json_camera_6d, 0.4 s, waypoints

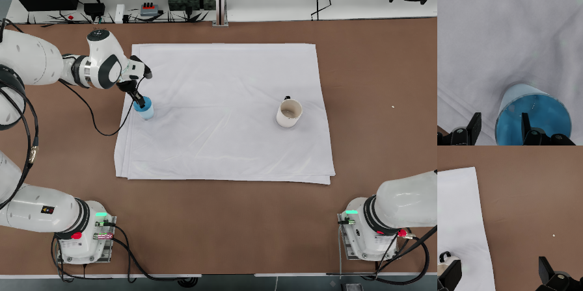R 572 -440 798, 2 35 94, 99 12 -6, 89. L -343 -186 1117, 8 44 89, 66 65 -38, 50. Camera 1029, -1 -37 -93
{"right": {"position": [0.572, -0.440, 0.798], "rotation": [0.132, -0.930, 0.342, 0.991, 0.117, -0.064], "gripper": 0.089}, "left": {"position": [-0.343, -0.186, 1.117], "rotation": [0.748, -0.619, 0.240, 0.659, 0.649, -0.380], "gripper": 0.050}}

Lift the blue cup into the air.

{"right": {"position": [0.533, -0.418, 0.810], "rotation": [0.134, -0.923, 0.360, 0.985, 0.166, 0.057], "gripper": 0.089}, "left": {"position": [-0.341, -0.190, 1.117], "rotation": [0.720, -0.648, 0.249, 0.688, 0.617, -0.382], "gripper": 0.000}}
